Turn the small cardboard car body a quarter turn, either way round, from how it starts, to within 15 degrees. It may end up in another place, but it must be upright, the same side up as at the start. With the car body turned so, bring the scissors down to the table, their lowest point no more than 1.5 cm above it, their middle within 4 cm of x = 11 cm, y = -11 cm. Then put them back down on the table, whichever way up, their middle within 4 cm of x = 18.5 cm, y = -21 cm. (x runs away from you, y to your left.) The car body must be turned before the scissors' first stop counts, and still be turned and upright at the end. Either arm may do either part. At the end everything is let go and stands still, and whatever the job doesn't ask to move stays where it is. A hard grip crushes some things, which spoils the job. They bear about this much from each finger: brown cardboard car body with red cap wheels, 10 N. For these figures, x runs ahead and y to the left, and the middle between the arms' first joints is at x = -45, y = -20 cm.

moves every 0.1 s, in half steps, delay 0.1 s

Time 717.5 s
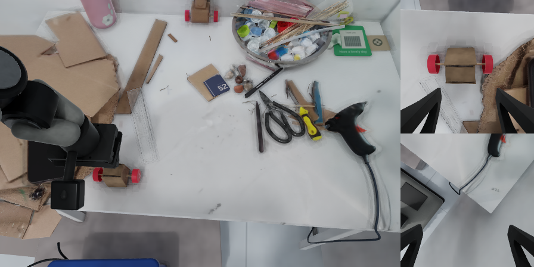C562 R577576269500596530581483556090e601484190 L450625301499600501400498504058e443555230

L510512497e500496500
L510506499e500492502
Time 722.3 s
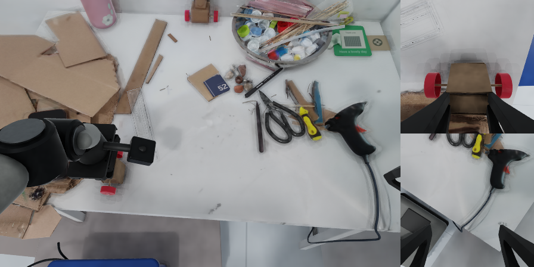C562 R568593289490592539585488551068e599495212 L451633302499600501496501400035e436540223

R450588584509504515488e462572581 L506514498e498516498
R450588584509502515492e455576576 L508514493
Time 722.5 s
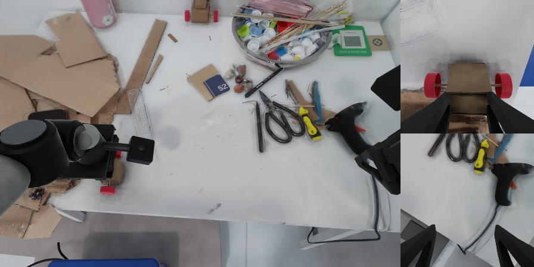C562 R564601298486590542587490548060e597502220 L450634302499600502497501400035e436541223

R446586578507500516488 L506506494498502498518
R445588574507502516493 L506504496498500498518
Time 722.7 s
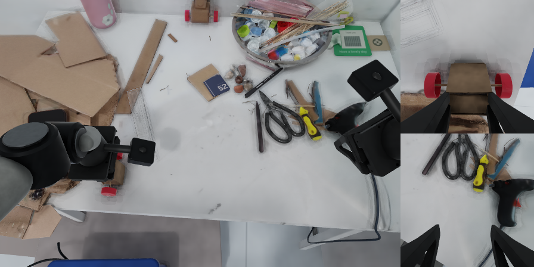C562 R560609307483587546588492547051e593510227 L450635302499600501497501400038e436542222

R449576564509502515488 L504488496498500498513
R454566552507502516492 L504474496
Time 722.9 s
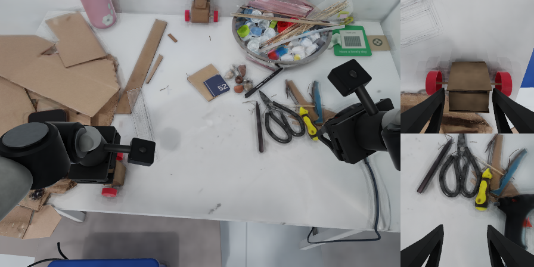C562 R556617315480585549589495545044e589519233 L451635302500600501497501400051e436542222

R465558541505500512500 L502448498
R471552536502500506500 L488428499
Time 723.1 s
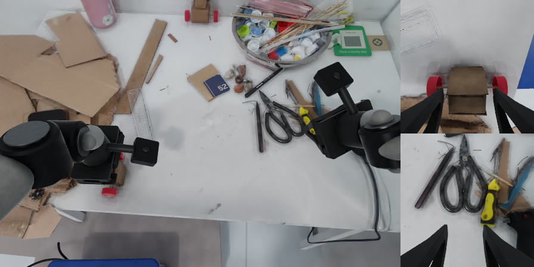C562 R553623320477582552590498544037e586526236 L453633301501600500495501400053e436540222

R472552526 L467422494500500502515
R472552522 L455428487500500502515
